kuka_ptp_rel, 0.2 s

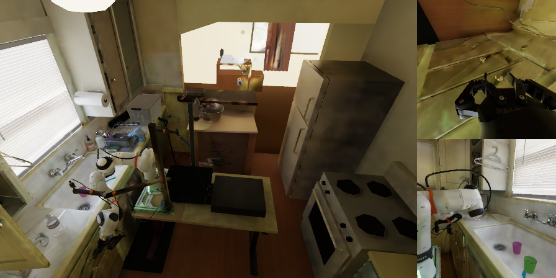R joints 10 83 65 -115 -133 116 147, 207 624 -124, 39 41 -82, -1 90 44, 57. Camera -690 1269 1427, 10 -81 -57, -99 -13 0

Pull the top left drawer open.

PTP_REL {A1 -0.07, A2 -0.29, A3 -0.19, A4 -0.08, A5 0.11, A6 0.35, A7 0.18}
GRIP(56.3)
